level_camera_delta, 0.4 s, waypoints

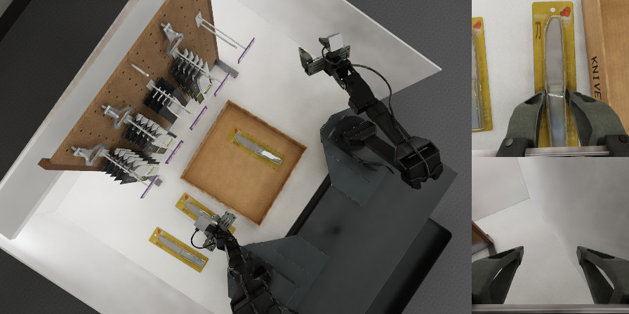R 249 1164 421, -41 56 72, 89 9 44, 68. L -88 1364 -175, -35 90 25, 58 0 81, 28. Camera 1436, 0 100 5, 100 0 0

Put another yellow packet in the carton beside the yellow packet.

R500500500500500500501 L501484500502495498472
